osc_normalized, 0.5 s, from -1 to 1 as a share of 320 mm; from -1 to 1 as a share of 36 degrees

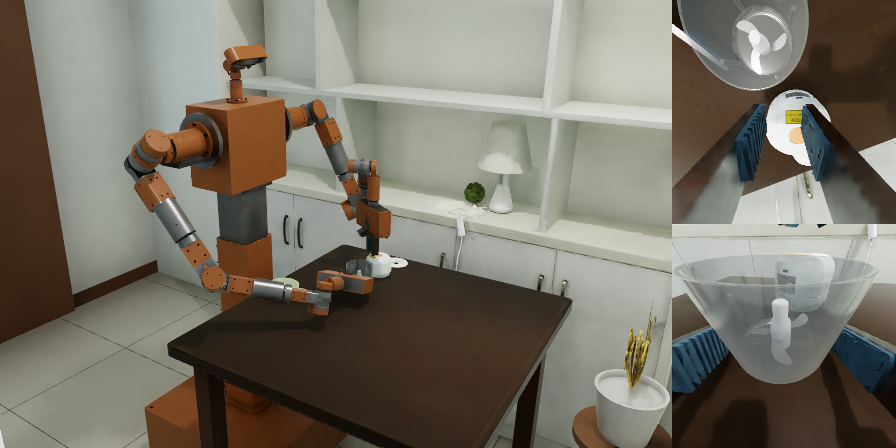R 364 141 26, -19 92 -34, 98 20 -1, 86. L 369 230 103, 0 1 -100, -86 50 1, 28. Camera 1332 -1416 890, -53 78 -34, 83 56 0

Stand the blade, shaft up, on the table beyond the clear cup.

[0.000, 0.000, 0.000, 0.000, 0.000, 0.000, -0.64, -0.016, -0.180, -0.095, -0.011, 0.002, 0.014, 0.36]
